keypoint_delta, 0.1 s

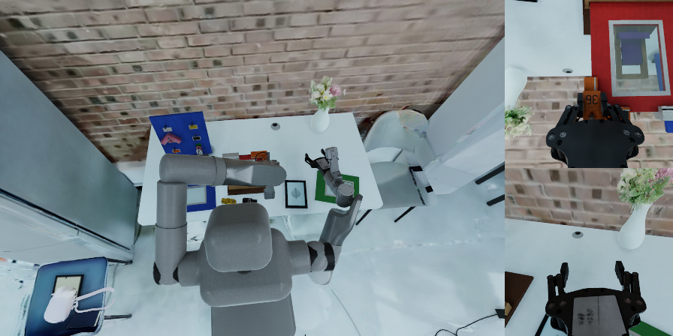R 271 1000 607, -28 28 92, 96 -1 29, 70. L 45 987 561, -5 79 61, -100 1 -8, 25. Camera 1220, -1 88 47, 100 1 0

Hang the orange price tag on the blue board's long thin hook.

L501497485526500502475500499
